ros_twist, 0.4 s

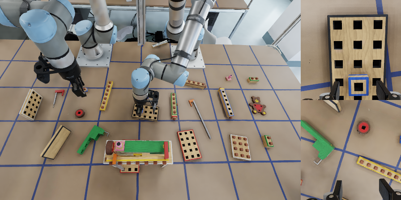R 510 -251 273, 0 0 -100, -94 -35 0, 59. L 493 5 42, -1 -1 -100, 99 -15 0, 59. Camera 869 24 809, -50 5 -87, 2 100 4

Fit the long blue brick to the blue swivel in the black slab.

right_twist: {linear: {x: 0.000, y: 0.000, z: 0.000}, angular: {x: 0.00, y: 0.00, z: 0.00}}
right_gripper: {position: 0.058}
left_twist: {linear: {x: -0.016, y: 0.063, z: 0.048}, angular: {x: -0.04, y: -0.02, z: -0.17}}
left_gripper: {position: 0.066}
